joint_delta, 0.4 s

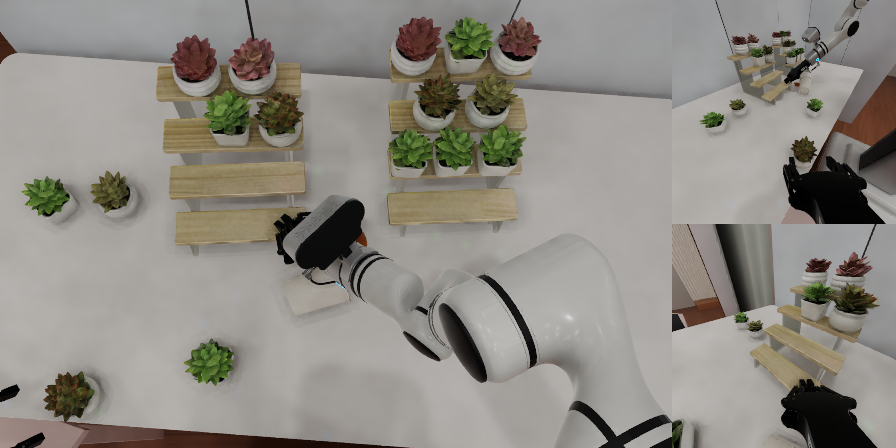R joints 92 121 -52 61 -25 -43 9, 432 55 56, 55 55 -63, 71 -70 0, 7. L joints -27 -90 112 -55 51 112 -11, 165 378 93, 41 -57 -71, -81 -58 0, 64. Camera 150 -3 850, 34 -2 -94, -1 -100 2

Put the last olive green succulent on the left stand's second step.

R499503498505502508499501 L476469489488490472501501
